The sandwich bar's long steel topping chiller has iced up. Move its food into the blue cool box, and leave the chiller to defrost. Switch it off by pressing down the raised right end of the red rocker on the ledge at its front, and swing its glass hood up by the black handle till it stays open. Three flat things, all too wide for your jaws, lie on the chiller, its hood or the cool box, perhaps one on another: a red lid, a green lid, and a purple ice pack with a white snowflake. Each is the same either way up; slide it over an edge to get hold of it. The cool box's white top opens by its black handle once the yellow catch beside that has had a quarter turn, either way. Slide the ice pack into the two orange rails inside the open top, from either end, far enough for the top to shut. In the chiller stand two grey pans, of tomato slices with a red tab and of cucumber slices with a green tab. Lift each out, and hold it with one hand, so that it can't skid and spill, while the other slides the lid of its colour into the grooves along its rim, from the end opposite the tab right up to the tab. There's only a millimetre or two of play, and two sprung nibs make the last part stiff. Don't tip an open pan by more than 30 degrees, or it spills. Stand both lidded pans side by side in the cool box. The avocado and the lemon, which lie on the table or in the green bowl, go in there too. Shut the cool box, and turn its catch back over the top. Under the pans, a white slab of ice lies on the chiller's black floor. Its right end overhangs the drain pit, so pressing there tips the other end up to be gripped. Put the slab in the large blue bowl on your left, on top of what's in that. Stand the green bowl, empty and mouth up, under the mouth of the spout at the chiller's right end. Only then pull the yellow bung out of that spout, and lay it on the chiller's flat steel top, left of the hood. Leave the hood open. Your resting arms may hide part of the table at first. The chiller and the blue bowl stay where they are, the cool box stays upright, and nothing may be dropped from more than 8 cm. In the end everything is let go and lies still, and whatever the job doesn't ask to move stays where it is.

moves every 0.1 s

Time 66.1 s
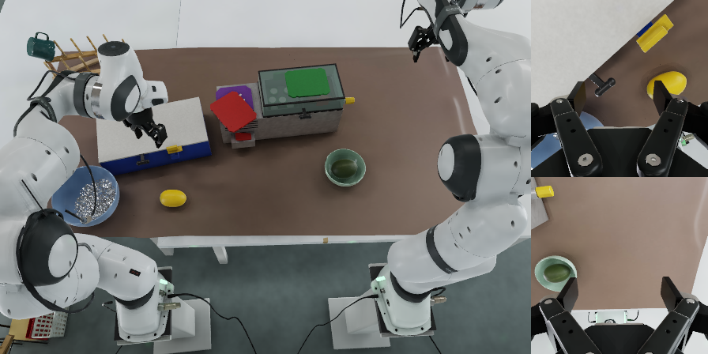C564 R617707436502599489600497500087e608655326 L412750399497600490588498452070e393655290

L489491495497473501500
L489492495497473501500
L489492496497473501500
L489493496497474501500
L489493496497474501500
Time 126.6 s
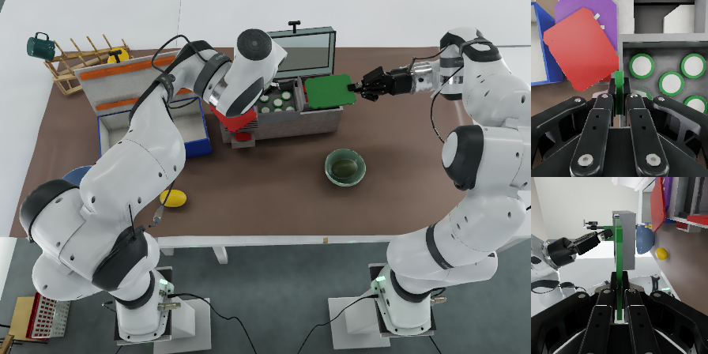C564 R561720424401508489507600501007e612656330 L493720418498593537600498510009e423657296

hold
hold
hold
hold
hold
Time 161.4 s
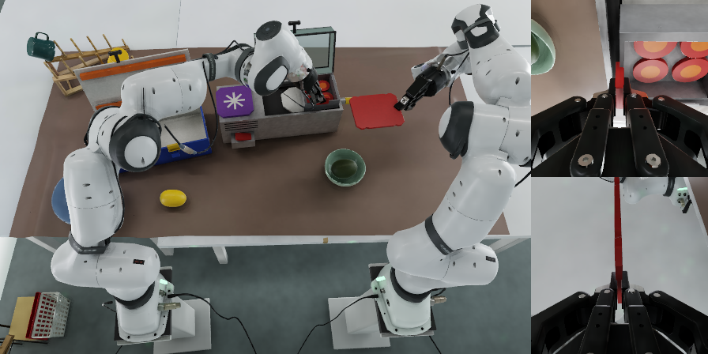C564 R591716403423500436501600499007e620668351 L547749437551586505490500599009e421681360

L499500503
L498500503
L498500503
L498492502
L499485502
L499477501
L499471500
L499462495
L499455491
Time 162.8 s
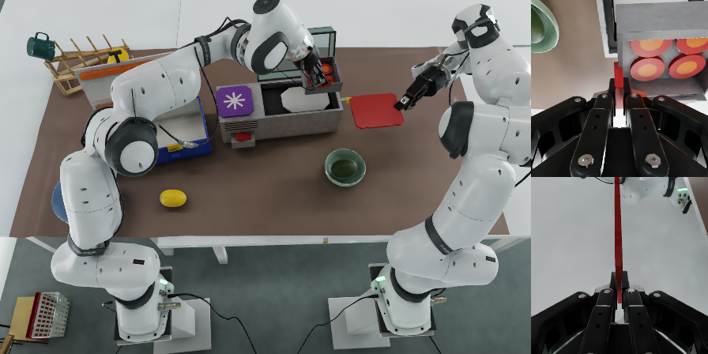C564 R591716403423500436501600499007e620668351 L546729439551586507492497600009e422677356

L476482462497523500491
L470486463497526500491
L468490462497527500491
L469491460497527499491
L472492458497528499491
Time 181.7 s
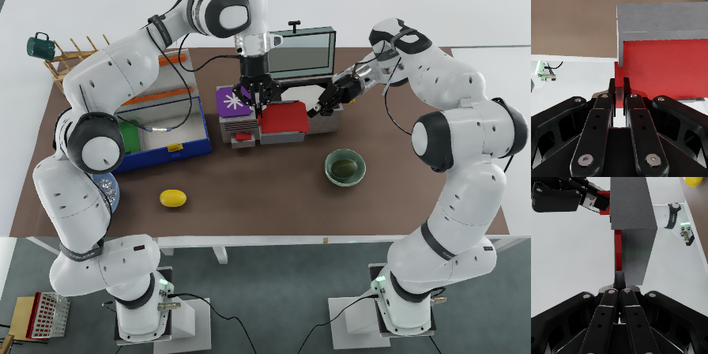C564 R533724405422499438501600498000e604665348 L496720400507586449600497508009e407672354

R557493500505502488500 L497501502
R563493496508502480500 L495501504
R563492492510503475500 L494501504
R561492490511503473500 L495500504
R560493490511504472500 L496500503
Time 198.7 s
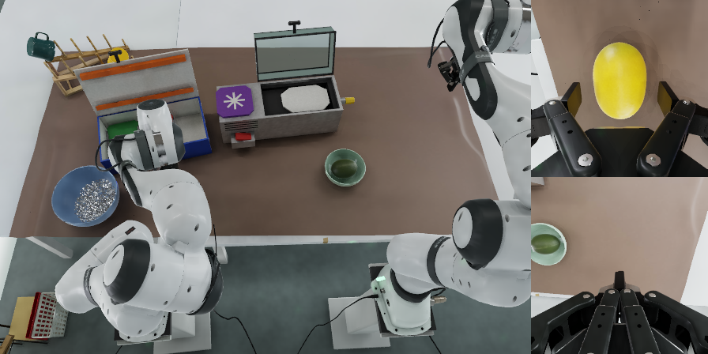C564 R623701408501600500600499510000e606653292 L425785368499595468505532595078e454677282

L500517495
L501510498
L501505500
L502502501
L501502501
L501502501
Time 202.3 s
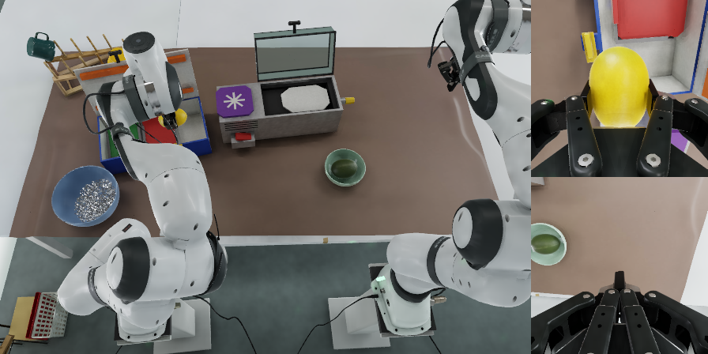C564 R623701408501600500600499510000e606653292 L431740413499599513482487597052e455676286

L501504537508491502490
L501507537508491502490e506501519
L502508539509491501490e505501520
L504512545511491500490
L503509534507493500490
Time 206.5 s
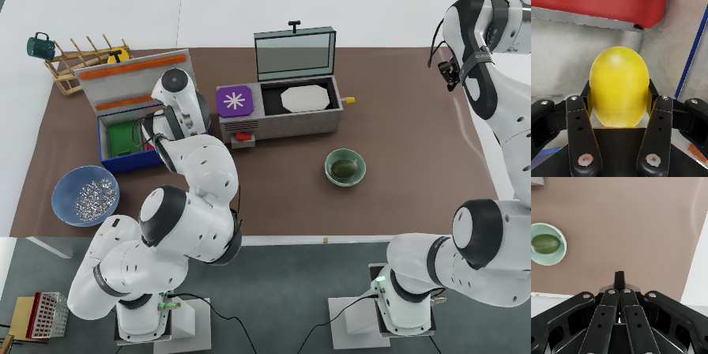C564 R623701408501600500600499510000e606653292 L434776442491593535463464586052e463682308

L494517499
L495513499
L495513500
L495512500
L496511501
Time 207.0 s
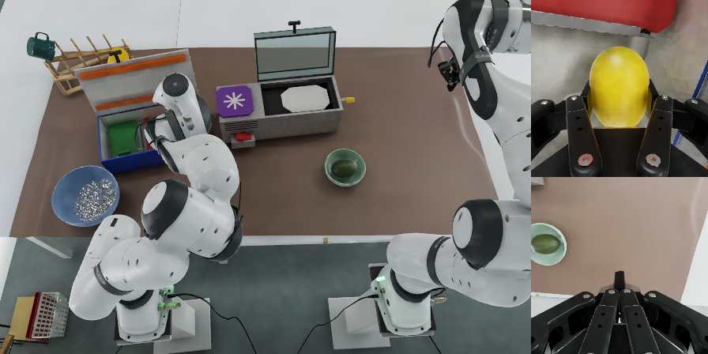C564 R623701408501600500600499510000e606653292 L433781442491593535463464586052e464683311

L496508501
L497507501
L497507502
L498507503
L498507504
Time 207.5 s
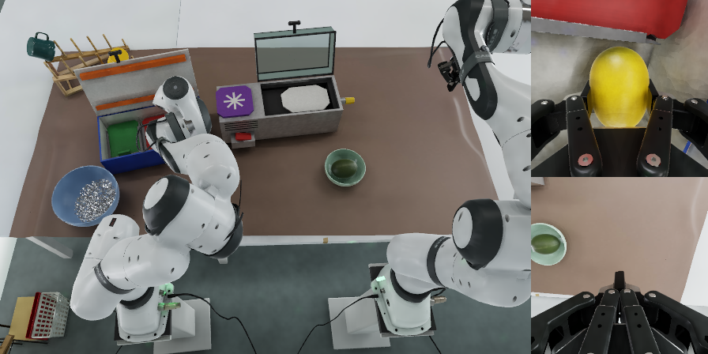C564 R623701408501600500600499510000e606653292 L433785442491593535463465586052e464684313

L499504504
L499502503501503501490
L500499503501503501490
L500499502501503501490
L500499502501503501514
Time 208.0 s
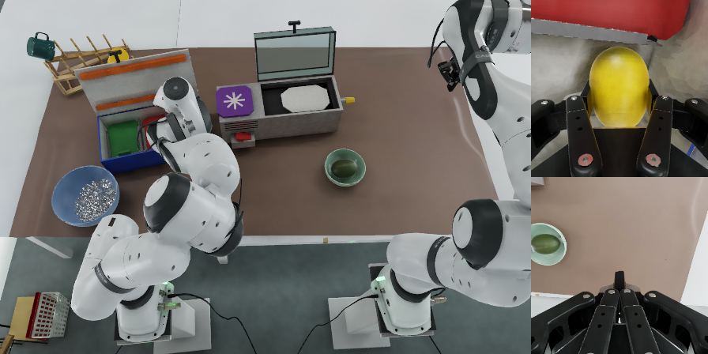C564 R623701408501600500600499510000e606653292 L432786443491593535463465586052e464684314

L499499501501503501510
L499499501501502501510
L499499500500501501506
hold
hold
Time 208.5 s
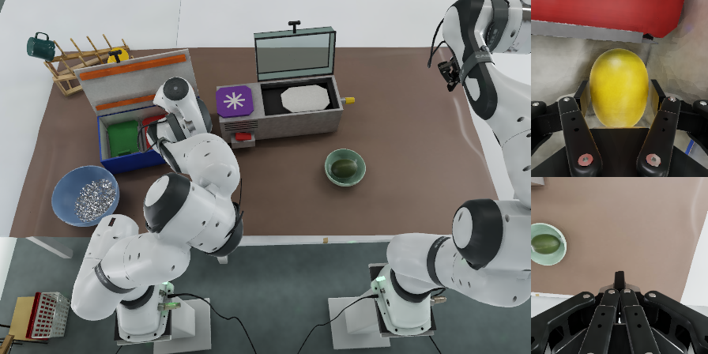C564 R623701408501600500600499510000e606653292 L432785444491593536465464586062e464684313

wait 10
L500490496
L501480492
L502467489
L503458486
L502449486
L500444487
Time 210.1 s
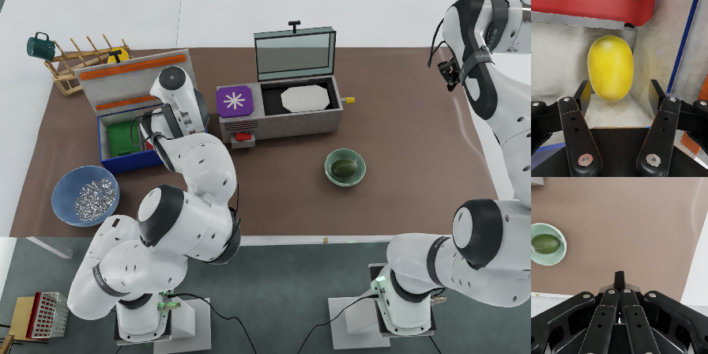C564 R623701408501600500600499510000e606653292 L434771442492593536467464587062e462681307

L498441489
L497439493
L506442492500498501518
L515445491499498501518
L528464486499499502518
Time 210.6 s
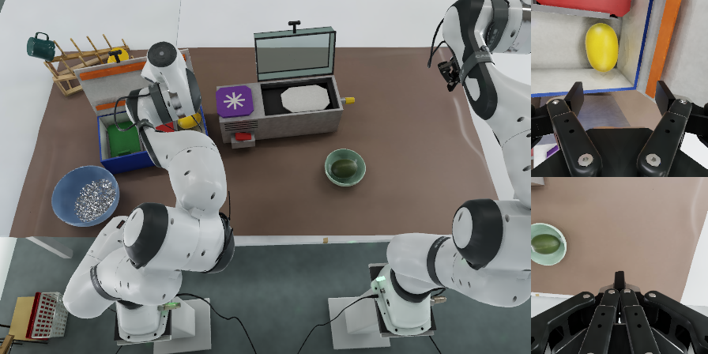C564 R623701408501600500600499510000e606653292 L436750440495594535467466588077e459678299

L537480482499499503506
L541494479498499504500
L528500483499499505500
L526500483499499505500
L528501484499499505500
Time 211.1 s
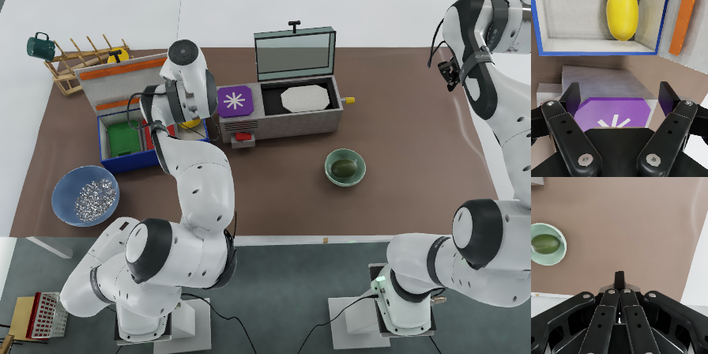C564 R623701408501600500600499510000e606653292 L451746434496594533469468589080e461680292

L534501483498499504500
L527501487499498503500
L528501486499499504500
L530501485499499504500
L536502483498499503500
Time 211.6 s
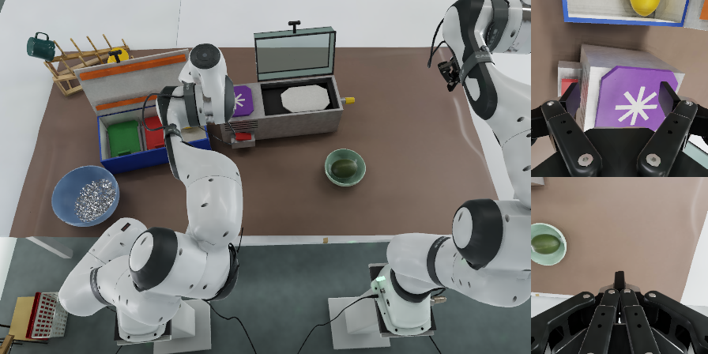C564 R623701408501600500600499510000e606653292 L465747428497595530471470591080e462682288

L528501487499499503500e504508491
L528501487499499504500
L530501486499499504500
L536501484499499503500
L528501487499499503500
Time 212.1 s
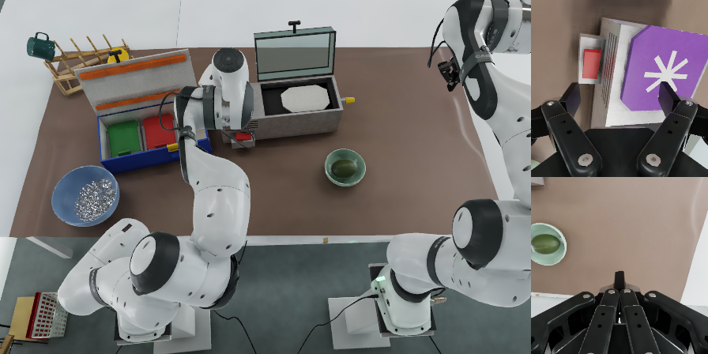C564 R623701408501600500600499510000e606653292 L479747422498596528473473592080e462683285

L529501487499499504500
L530502487499499504500
L536502485499500504500
L527501489500499504500
L529501488500499504500
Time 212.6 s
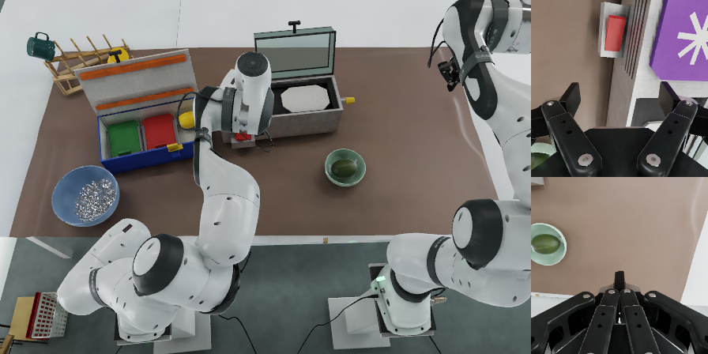C564 R623701408501600500600499510000e606653292 L491748417498597525476475594080e463684284

L531501488500499503500
L536501486500500503500
L528501489500499503500
L530501489500499503500
L532501488500499503500
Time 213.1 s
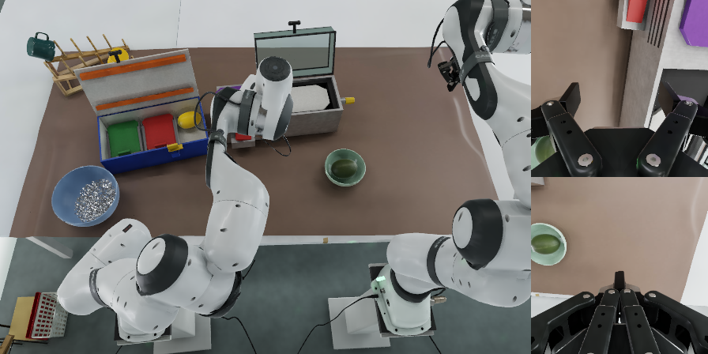C564 R623701408501600500600499510000e606653292 L505748411499597522478478595080e464686284

L537501487500500503500
L529501492500499503500
L530501493500499503500
L532502493500499503500
L538502492500500503500
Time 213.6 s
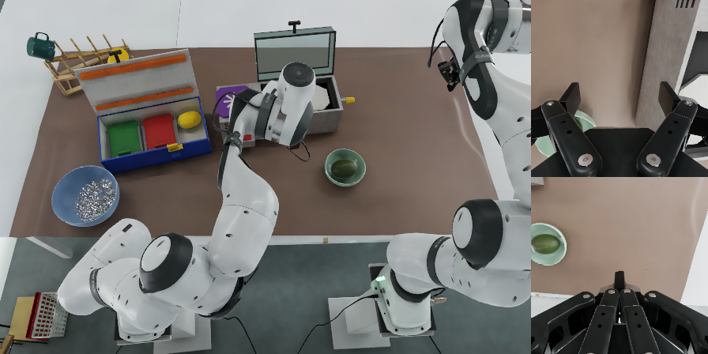C564 R623701408501600500600499510000e606653292 L519748404499598520480480596080e465687284

L530502496500499503500
L532502496500499503500
L534502495500499503500
L540502493500500503500
L532501496
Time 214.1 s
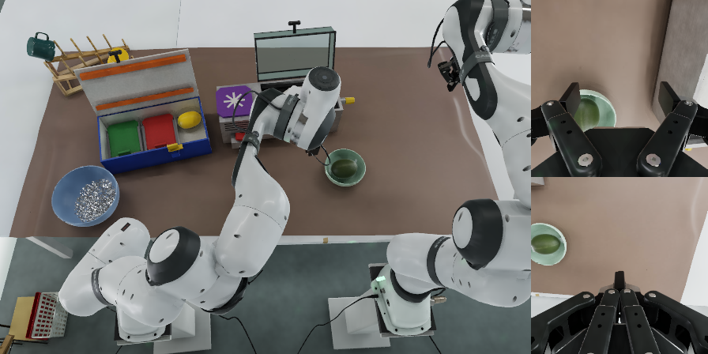C564 R623701408501600500600499510000e606653292 L532749399499599517483483597080e467689287

L534502496
L536502496501500502500
L542502493500500502500
L535502496
L537502496500499501500
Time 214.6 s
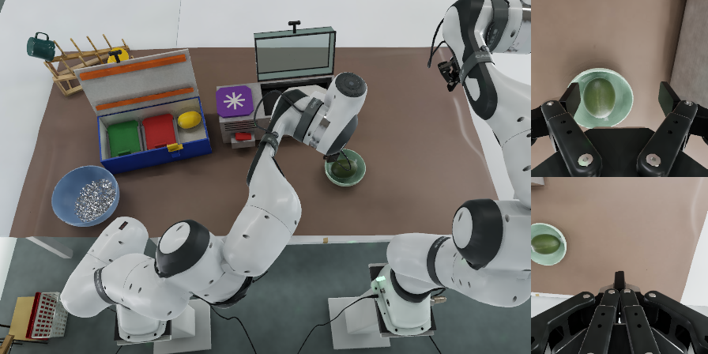C564 R623701408501600500600499510000e606653292 L544749394498599516485484598080e469691291

L540503495500500501500
L546503492499500500500
L538502496
L538509497500500499500
L538516498500500499500
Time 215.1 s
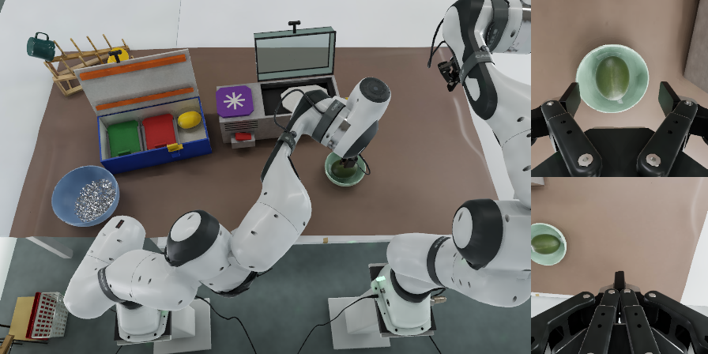C564 R623701408501600500600499510000e606653292 L556750390497599514487486598080e472695297

L536518498
L529523501
L522524504500499499500
L516522506
L514519506
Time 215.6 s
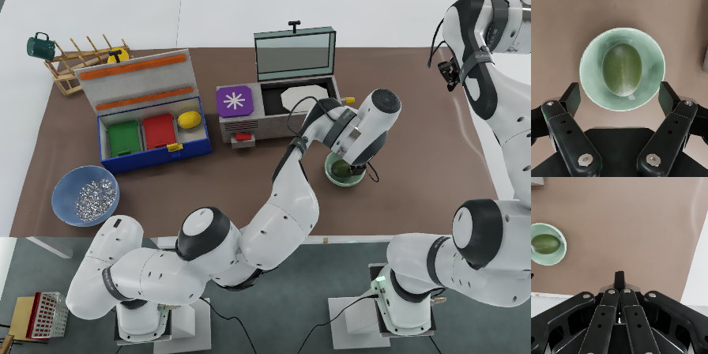C564 R623701408501600500600499510000e606653292 L563760388496599512488487598080e476701301

L513512506
L512509507501499497500
L512507507501499497500
L512507507501499497500
L512508508501499496500
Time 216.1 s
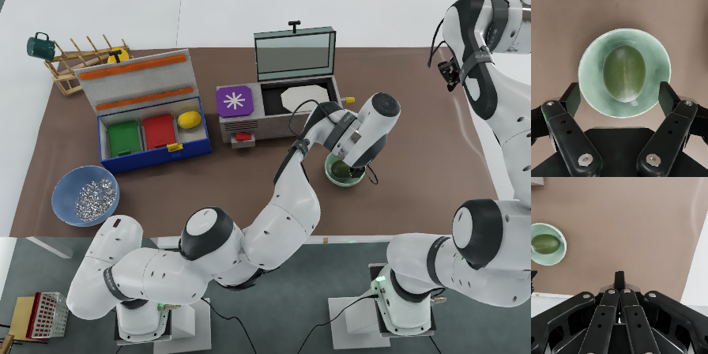C564 R623701408501600500600499510000e606653292 L563764388495599512488488599080e477703301

L512509508502499496500
L511509508502499496500
L510506507502499497500
L509504507501499496500
L509501506501499496500
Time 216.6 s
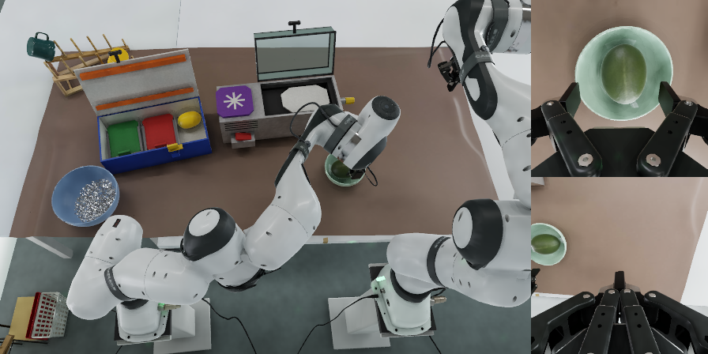C564 R623701408501600500600499510000e606653292 L564767388495599512489487599080e477704301

L509500506501499496500
L509500506501499496500
L509500506501499496500
L507500506501499497500
L504500504
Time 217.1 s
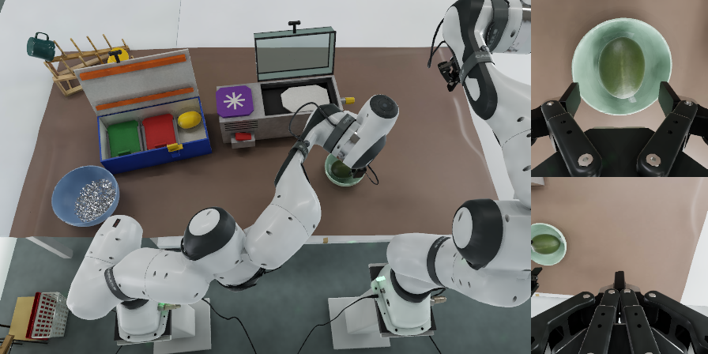C564 R623701408501600500600499510000e606653292 L566767389498599512488487598080e477704302

L503500502
L502500501
hold
hold
hold
hold
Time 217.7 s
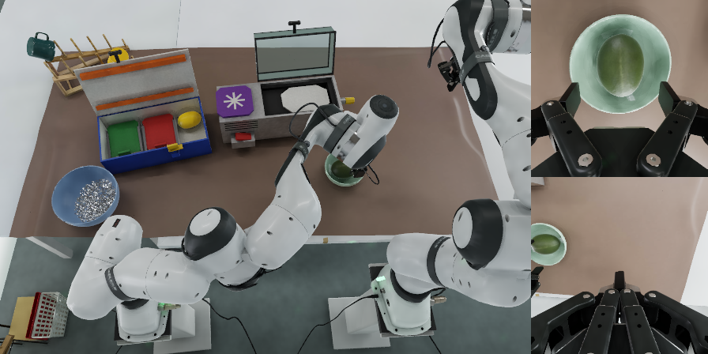C564 R623701408501600500600499510000e606653292 L566767390498599513487487598080e477705302

hold
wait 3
L499509501
L498518502
L498530504
L498538505
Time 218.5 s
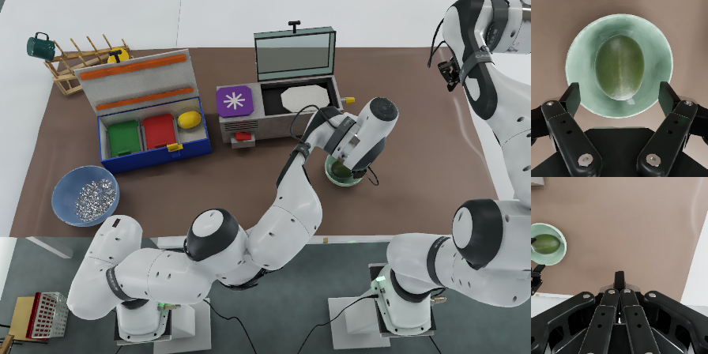C564 R623701408501600500600499510000e606653292 L566771391497599513487486598080e478707302

L497540505
L497539504
L496533503
L496528501
L496518500
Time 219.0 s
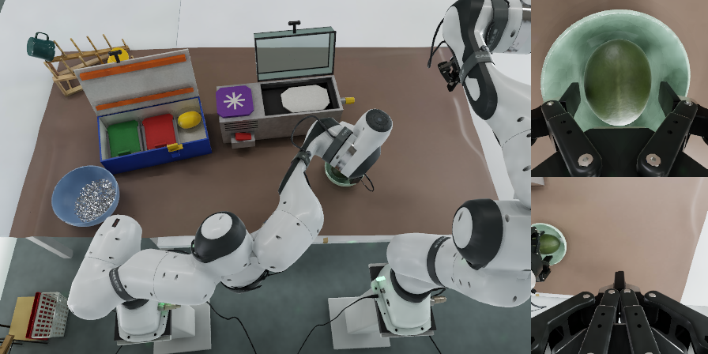C564 R623701408501600500600499510000e606653292 L566783393497599514486485598080e480713302

L496510498
L497504497
L497502497
L497502497
L497502497
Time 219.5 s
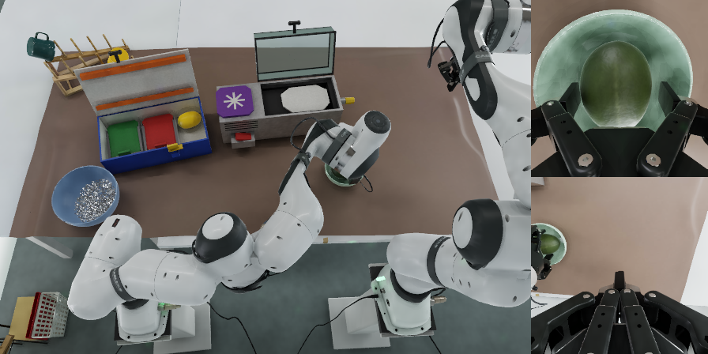C564 R623701408501600500600499510000e606653292 L566785393497599515486485598080e480714302

L497502496499502499460
L498500494498501499460
L499498493499501500460
L499497494499500500460
L499498496499500500460
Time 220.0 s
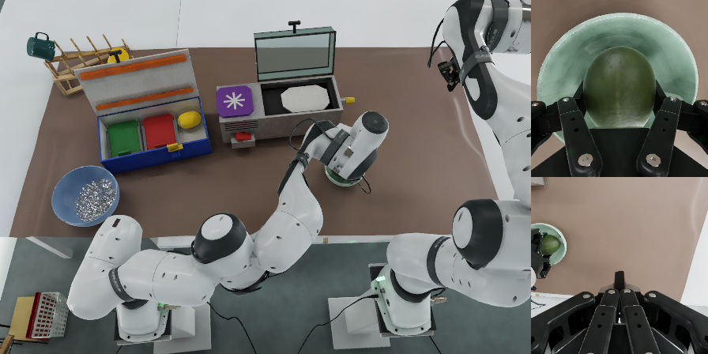C564 R623701408501600500600499510000e606653292 L566786393498599514487486598062e480713301

L499499499500500500460
L499499502500500501460
L499499502
L499500502
L499500502
L499500502
L499488502
L499477502
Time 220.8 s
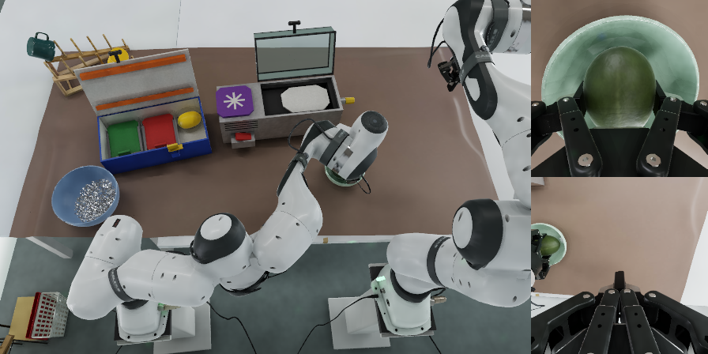C564 R623701408501600500600499510000e606653292 L566785392498599513487487598062e480712301

L499462502
L498451502
L485449504500504501490
L473453507500507500490
L461467509500510500490
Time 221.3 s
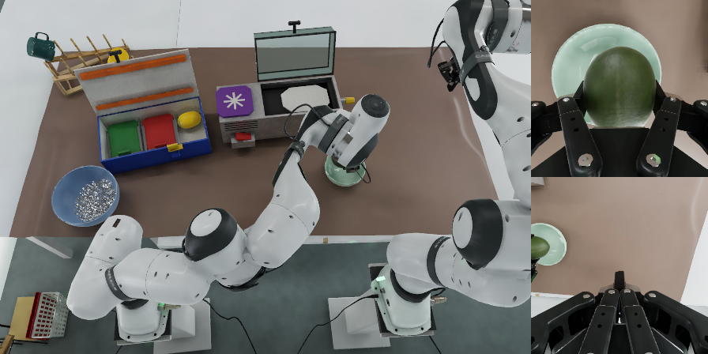C564 R623701408501600500600499510000e606653292 L562769395500599514492486599062e477705301

L451480507500511501490
L447490505500511501490
L459496502501508500490
L459496502501508500490
L458495504501510499490
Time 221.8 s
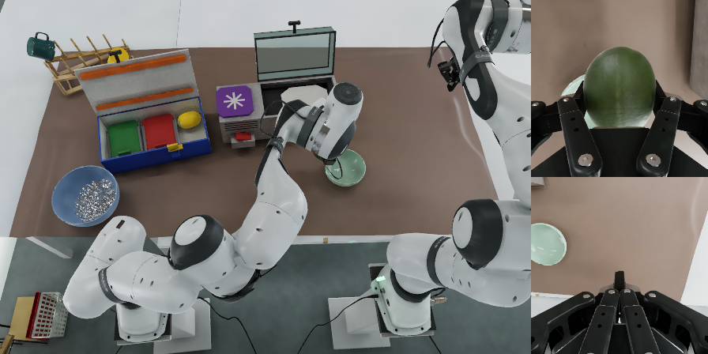C564 R623701408501600500600499510000e606653292 L547765398501599513505487599062e473696294

L453492506501511499490
L462493505501508499490
L460492504501508499490
L459491504501510499490
L454491506501511499490
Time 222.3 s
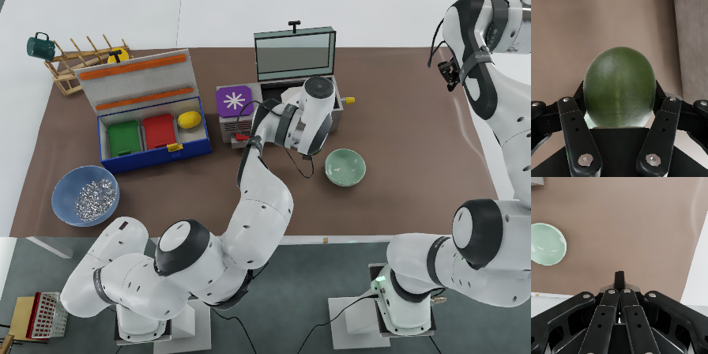C564 R623701408501600500600499510000e606653292 L532763402504599513518487597062e469690290

L464492503501509499490e487486487
L463492503501509499490e487485488
L461491504501510499490
L456490506501511499490
L465492504501508499490
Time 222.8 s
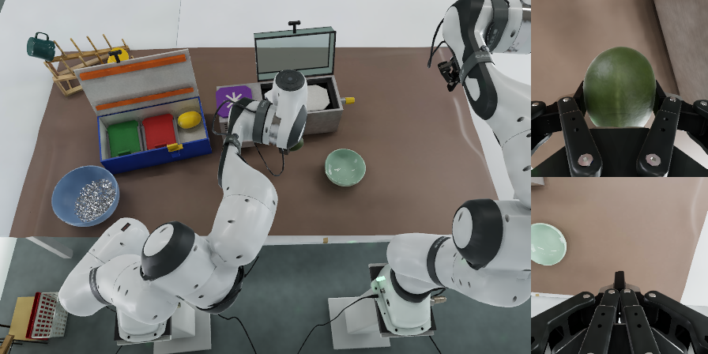C564 R623701408501600500600499510000e606653292 L517761405506599512531486594062e464685288

L464491504501509499490
L462491505501510499490
L457489506501511499490
L466491504501508499490
L465491504501509498490
